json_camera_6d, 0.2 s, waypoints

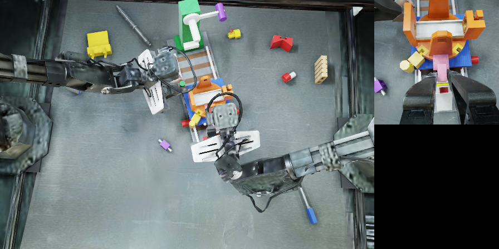R 68 4 882, -17 -51 85, 98 -21 7, 11. L -13 -100 923, 76 -3 65, -25 -94 24, 16. Camera 948, 1 -25 -97
{"right": {"position": [0.068, 0.004, 0.882], "rotation": [-0.144, -0.836, -0.529, 0.975, -0.210, 0.066], "gripper": 0.011}, "left": {"position": [-0.013, -0.100, 0.923], "rotation": [-0.602, 0.346, 0.720, -0.248, -0.938, 0.243], "gripper": 0.016}}

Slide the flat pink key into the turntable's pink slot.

{"right": {"position": [0.066, -0.006, 0.884], "rotation": [-0.146, -0.832, -0.535, 0.975, -0.214, 0.067], "gripper": 0.000}, "left": {"position": [-0.013, -0.100, 0.923], "rotation": [-0.602, 0.346, 0.720, -0.248, -0.938, 0.243], "gripper": 0.016}}
